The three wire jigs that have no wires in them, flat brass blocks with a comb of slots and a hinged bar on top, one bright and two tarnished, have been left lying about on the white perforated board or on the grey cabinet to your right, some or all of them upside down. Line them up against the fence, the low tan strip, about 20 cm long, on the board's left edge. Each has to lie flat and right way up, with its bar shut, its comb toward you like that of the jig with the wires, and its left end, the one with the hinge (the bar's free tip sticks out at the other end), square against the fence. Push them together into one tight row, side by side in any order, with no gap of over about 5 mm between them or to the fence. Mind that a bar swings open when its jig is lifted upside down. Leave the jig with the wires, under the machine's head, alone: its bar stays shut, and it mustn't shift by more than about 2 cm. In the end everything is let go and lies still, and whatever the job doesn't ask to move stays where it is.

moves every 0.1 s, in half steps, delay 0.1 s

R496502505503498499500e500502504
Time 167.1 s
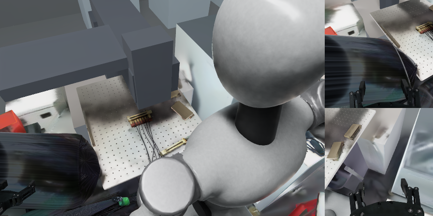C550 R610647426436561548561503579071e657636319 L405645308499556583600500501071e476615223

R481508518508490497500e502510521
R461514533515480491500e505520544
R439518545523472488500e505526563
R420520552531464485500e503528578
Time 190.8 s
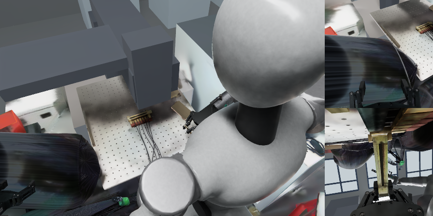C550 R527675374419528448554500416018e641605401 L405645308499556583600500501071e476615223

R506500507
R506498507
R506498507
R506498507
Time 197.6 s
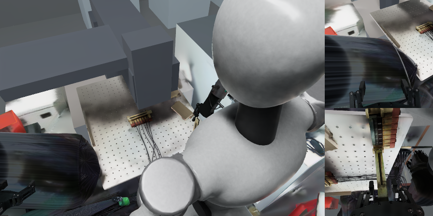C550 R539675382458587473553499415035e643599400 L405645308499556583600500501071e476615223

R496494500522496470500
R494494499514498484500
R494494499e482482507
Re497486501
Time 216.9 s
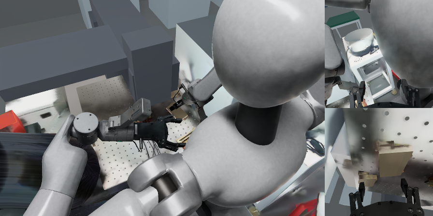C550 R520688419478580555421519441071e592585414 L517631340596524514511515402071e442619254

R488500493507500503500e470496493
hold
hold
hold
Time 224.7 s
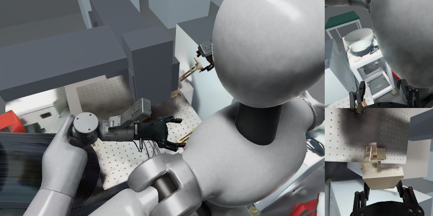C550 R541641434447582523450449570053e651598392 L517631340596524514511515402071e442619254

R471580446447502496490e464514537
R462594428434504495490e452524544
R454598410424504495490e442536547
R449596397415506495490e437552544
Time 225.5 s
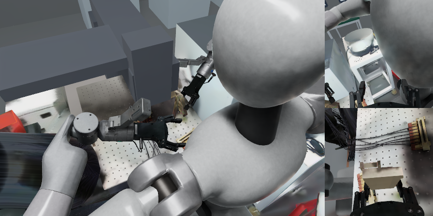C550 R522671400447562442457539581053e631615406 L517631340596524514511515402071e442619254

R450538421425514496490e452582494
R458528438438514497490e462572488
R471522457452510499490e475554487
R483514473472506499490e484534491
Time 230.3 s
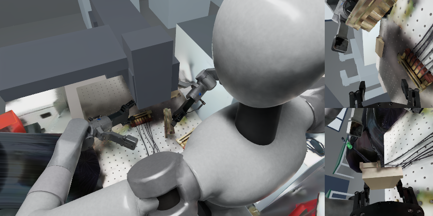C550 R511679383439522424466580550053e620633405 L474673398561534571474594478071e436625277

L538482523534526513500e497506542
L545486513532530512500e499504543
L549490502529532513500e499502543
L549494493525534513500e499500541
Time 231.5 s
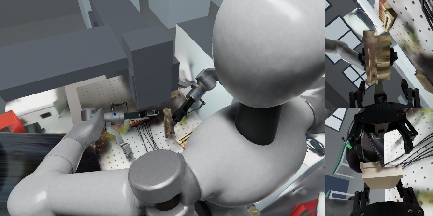C550 R511679383439522424466580550053e620633405 L498671390593524527465582546071e435625299

L505506483502514505500e501498512
L504502491501508503500e500498509
Le500498504
hold
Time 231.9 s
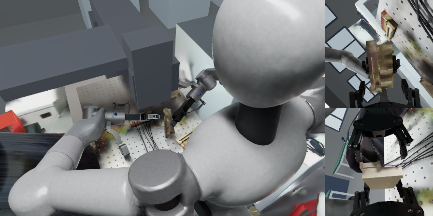C550 R511679383439522424466580550053e620633405 L500672387594526520467580550071e435625301

hold
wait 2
L508502501
L515504500
L519504497
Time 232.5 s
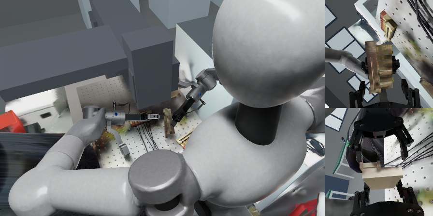C550 R511679383439522424466580550053e620633405 L500673387594527520467580550071e435625301

L516504498
L515502500
L515502500
L513502499
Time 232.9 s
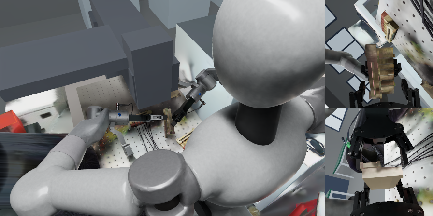C550 R511679383439522424466580550053e620633405 L503674387594527520467580550071e436625301

L511502500
L511502500
L513502501
L509500500
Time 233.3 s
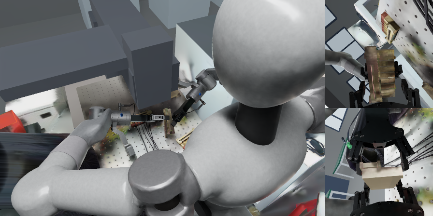C550 R511679383439522424466580550053e620633405 L505674387594527520467580550071e436626302

L509500500
L508502501
L511502500
L511500500
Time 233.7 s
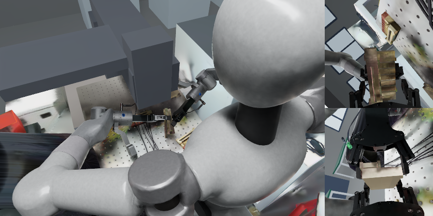C550 R511679383439522424466580550053e620633405 L506675387594527520467580550071e436626302

L513500501
L513502501
L511502500
L506500501
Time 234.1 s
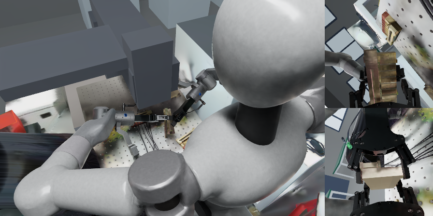C550 R511679383439522424466580550053e620633405 L508675388594527520467580550071e437627302

L504500500500500500460
L503500499500500500460
L503498499499500497460
L502500501499500497460
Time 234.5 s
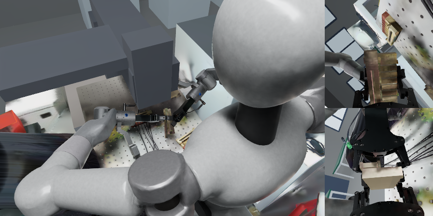C550 R511679383439522424466580550053e620633405 L509675388594527520467580550053e437627303

L502500501500500500460
L501498498500500500460
L501498498
hold
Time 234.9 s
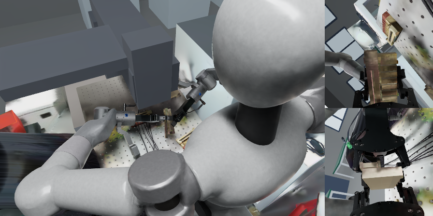C550 R511679383439522424466580550053e620633405 L509675388594527520467580550053e437627303

hold
hold
R498500499500500500518
R500500500500500500518
R500500500500500500516
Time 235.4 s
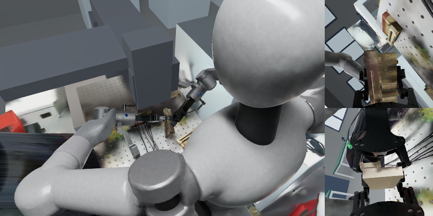C550 R511678383439522424466580550060e620633405 L509675388594527520467580550053e437627303

R501504503501502498505
R501502503
hold
hold
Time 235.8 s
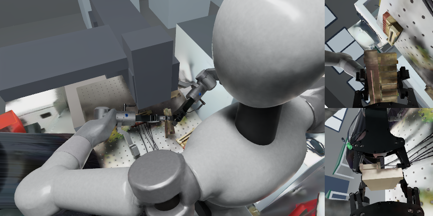C550 R511678383439522424467580550070e620633405 L509675388594526520467580550053e437627302

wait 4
L498500504500498500490e500500500
L491496511498492499490e498496495
L480494520496484500490e495492487
L468490523492478503490e492486479
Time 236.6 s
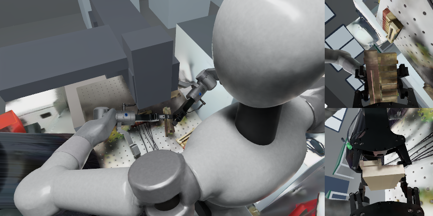C550 R511679383439523424467580550070e621633405 L508674389594526523466581547053e436627302

L459488528490474502490e491482472
L450484530490468502490e488478467
L443486525486466502490e489476460
L436488516479464502490e490474458
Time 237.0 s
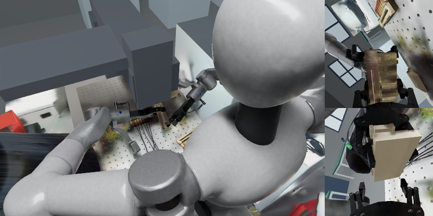C550 R511679383439523424467580550070e621633405 L499672396586529541456584532053e434623296

L434488510477464503490e491472455
L433490499475466502490e493472451
L436492487474468499490e496472450
L441494474470470500490e497472448
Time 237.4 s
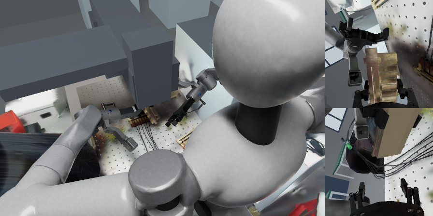C550 R511679383439523424467580550070e621633405 L486670397574539556452587503053e433618287

L451496463468474499490e501472448
L461494454470478498490e503474449
L469494447471482496490e505476450
L477492444472486494490e508478453
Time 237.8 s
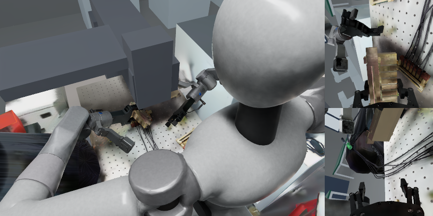C550 R511679383439523424467580550070e621633405 L476670388564551558456586473053e433613276

L485492445476490496490e508480458
L493490447477494497490e508482462
L498490449480496496490e508486466
L499492458486496496490e508488471
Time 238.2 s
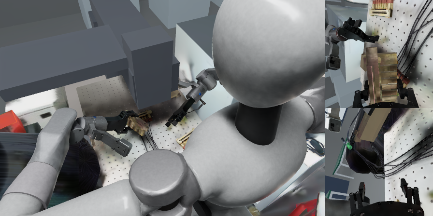C550 R511679383439523424467580550070e621633405 L474668377563558551462581455053e434609269

L500494470490498498490e507492479
L500498480494500499490e503496488
L499498493e502498495
hold
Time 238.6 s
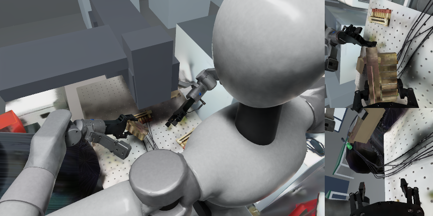C550 R511679383439523424467580550070e621633405 L474667372563560549464578449053e435608265

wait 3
L497502503499498502490e500500500
L485510515497492503490e498502505
L467520529492484508490e495504515
L451530542489476510490e492506523
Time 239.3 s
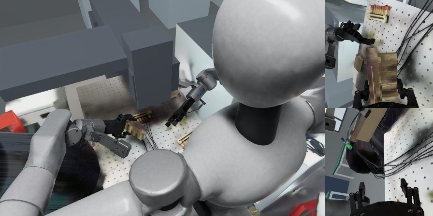C550 R511679383439523424467580550070e621633405 L472669373560563550465576446053e435608266

L438536547486470511490e492508529
L429544547481464513490e492510534
L424548543476460514490e491510540
L424548534474458510490e492510542
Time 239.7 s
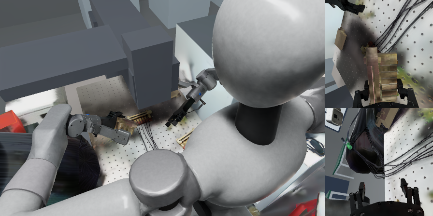C550 R511679383439523424467580550070e621633405 L458677382541574553473565429053e433610272

L427548522468456508490e493510545
L434548510464454506490e494510548
L447542501463454504490e496510549
L461538489463456499490e497508547
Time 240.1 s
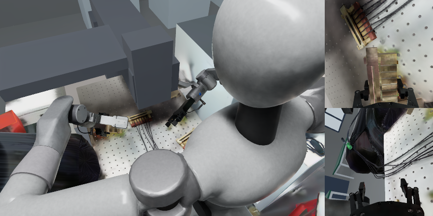C550 R511679383439523424467580550070e621633405 L443687385520588543498544410053e432612281

L477532483464460497490e500508546
L488526477463462495490e500508544
L501518478466466492490e502506540
L508510482473470492490e503504534
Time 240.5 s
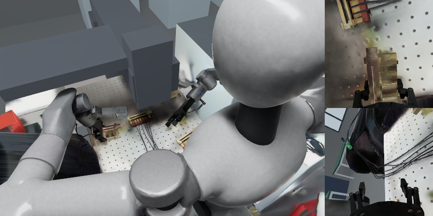C550 R511679383439523424467580550070e621633405 L440694380513597521527517405053e432613290

L512506483477476492490e501504527
L512504488483482495490e502504521
L507500494490490498490e501502512
Le500500504
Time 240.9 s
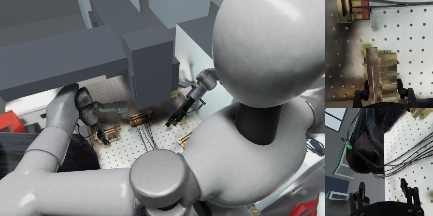C550 R511679383439523424467580550070e621633405 L442695376515598508542501409053e432614295

hold
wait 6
R498506504505498502500e495498502
R496516518517496505500e490492509
R496528538536492507500e482480516
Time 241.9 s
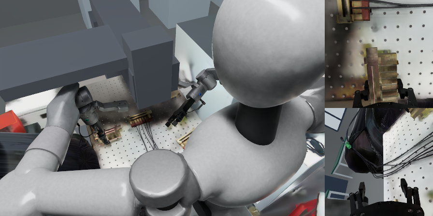C550 R511680384439524425466578553070e620632405 L442694376515598508543500410053e432614295

R497536557552486510500e475468522
R498536578562480512500e469458526
R505534598571472514500e466448529
R512528617578466512500e464440528
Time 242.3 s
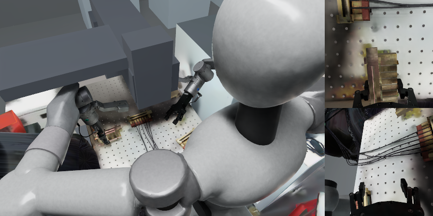C550 R511688397445549432452548573070e616625409 L442694376515598508543500410053e432614295

R521518632581460509500e465434524
R531502643579456504500e469430521
R542486647575454498500e471428516
R549474646569456493500e475430511
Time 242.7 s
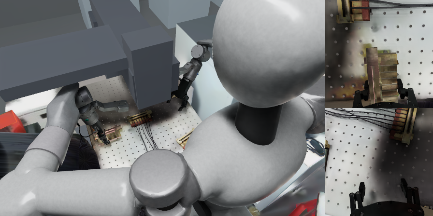C550 R517691424460580455428502569070e609613414 L442694376515598508543500410053e432614295

R552464636560460487500e479436508
R550458616548468486500e483444504
R538460589535476489500e488456501
R524474554521486492500e494474499
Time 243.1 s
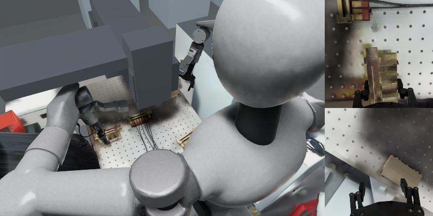C550 R527685449475595481411486544070e606601415 L442694376515598508543500410053e432614295

R508488521509494495500e496490500
R502496505
hold
hold
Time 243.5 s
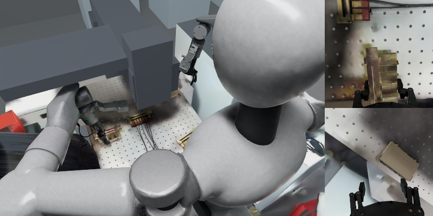C550 R530683454479597486409486539070e604598416 L442694376515598508543500410053e432614295

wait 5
R492506503505492498500e488498501
R470522509521468492500e454492501
R442534512535438485500e415486500
R428532505540418478500e388480492
R429522502538414473500e385478482
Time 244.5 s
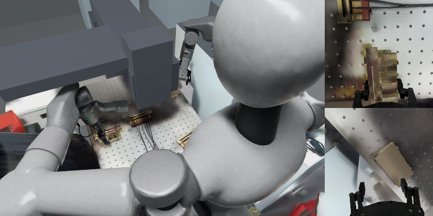C550 R522688456489599500401489505070e593597415 L442694376515598508543500410053e432614295

R446510498529426473500e400480478
R466502498517454481500e436486481
R488500501508484492500e474494491
hold
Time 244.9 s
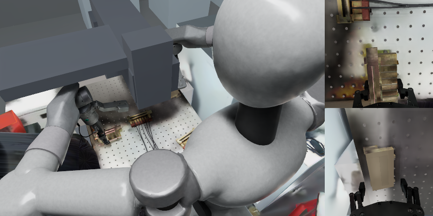C550 R512690455501599515408507461070e576593412 L442694376515598508543500410053e432614296

hold
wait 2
R502512501 L495504511
R502522501 L489506521
R504520500 L493504516
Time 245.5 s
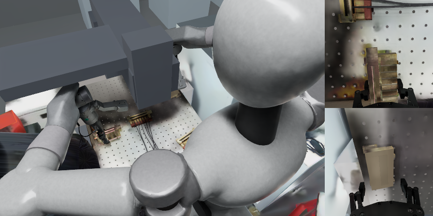C550 R512691456500599516408507461070e576593412 L441695378515599508543500410053e432614297

R503520499 L493504516e500482520
R500524500501498498500 L491504520e500478524
R501520498 L489500515
R500520496 L492502514
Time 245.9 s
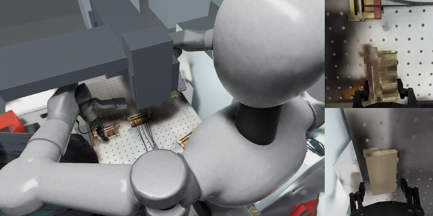C550 R513695456501599517408507460070e575596412 L440696381515599508543500410053e433612302

R501522498e503522503 L492504518
R502522496e504522502 L493504516e502484521
R500512496 L494504513e502480521
L489502515
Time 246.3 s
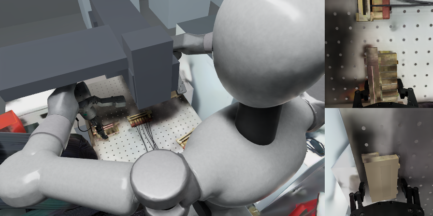C550 R513698456501599517409508460070e575599412 L438697385516598508543500410053e433611305

L493504516
L497502512
L497504507
L497504507e502484514
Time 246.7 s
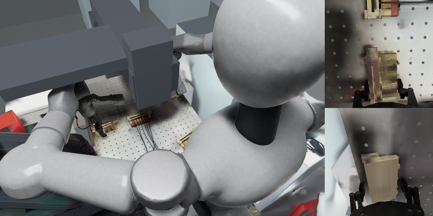C550 R513698456501599516409508460070e575599412 L436697387515599508543501410053e434610308

L496506509e504482517
L492500509
L496502509
L499502506
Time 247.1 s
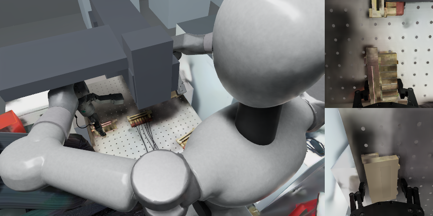C550 R513698456501599516409508460070e575599412 L435698389515599508543500410053e435608311

L498502504
L498504504e502486510
L498504504e503484512
L493500506
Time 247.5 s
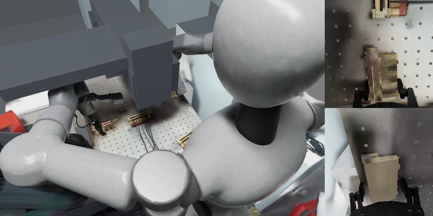C550 R513698456501599516409508460070e575599412 L435698390516598508543500410053e435607313

L495500507
L499502506
L500502504
L501504503
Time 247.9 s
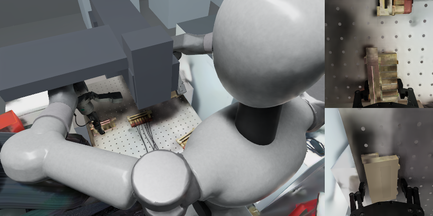C550 R513698456501599516409508460070e575599412 L434698391515599508543501410053e436606315

L497504501e503488508
L497504501e503486508
L491502500
L495502502
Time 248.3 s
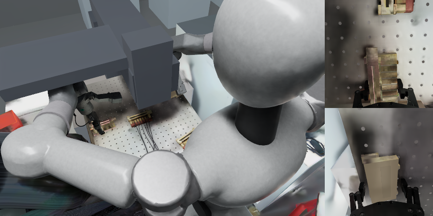C550 R513698456501599516409508460070e575599412 L433699392515599507543500410053e436605316

hold
hold
hold
hold
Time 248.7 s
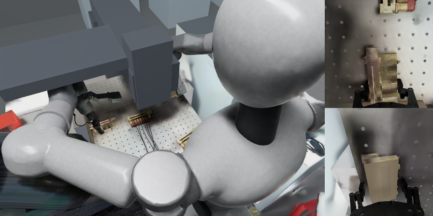C550 R513698456501599516409508460070e575599412 L433699392515599508543500410053e437605316

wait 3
R500500500500500500460 L498502499500498500518
R500500500500500500460 L498500499500498500518
R500500500500500500460 L500500500500500500515
R500500500500500500460
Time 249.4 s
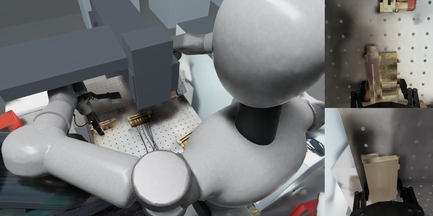C550 R513698456501599516409508460053e575599412 L433699392515599508543500410068e437605316

R500500500500500500460
R500500500500500500460
hold
R500488500 L502498501505498502500
R500476500 L504496502509498504500
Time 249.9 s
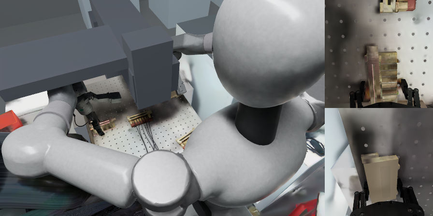C550 R513698456501599516409508460053e575599412 L433699392515598509544501410069e436605316

R497468501 L502494501509498504500
R497466501 L503492503511498505500
R497466501 L501492503511498505500
R497470501 L502494501509500504500
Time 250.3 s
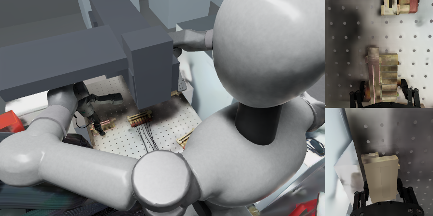C550 R513693456502599516409508460053e576596412 L433699392512598516545509411069e435604311

R497472501 L502494501509498504500
R499470502 L504492502509498504500
R497466501 L503492503509498504500
R497468501 L503492503509498504500
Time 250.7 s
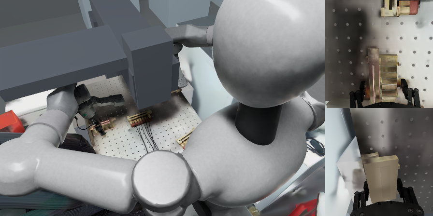C550 R513688456502599516409508460053e577593412 L434698393509597522546516412069e433604306

R497472501 L502492501509498504500
R498474499 L502494501507500503500
R498478499 L502494501505500502500
R497476501 L502488501505498502500
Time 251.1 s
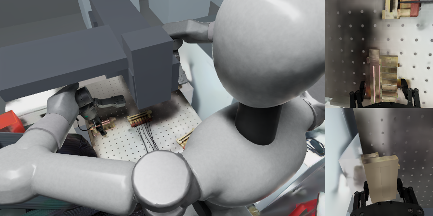C550 R513683456501599516409508460053e578590412 L435697393506596527546522414069e432603303

R499470502 L501482498507498503500
R497466501 L502480496507500503500
R497466501 L504480495505500504500
R498466499 L503480497505498504500
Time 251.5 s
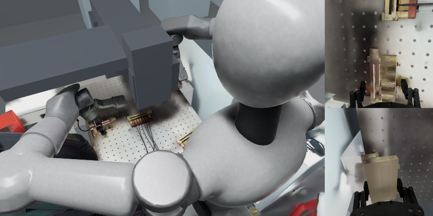C550 R513678456502599516409508460053e579588412 L435694392504595531546526415069e432603299

R498472499e499474493 L503482499505498502500
R497484501e496480494 L500490500
R501492503 L499496502
hold
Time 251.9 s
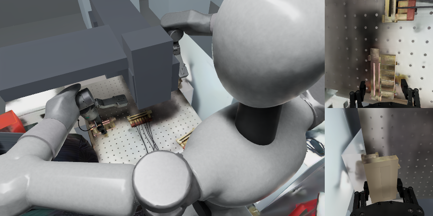C550 R513674456501599516409508460053e579584411 L436692391503594533546529416069e432602297

hold
hold
hold
hold
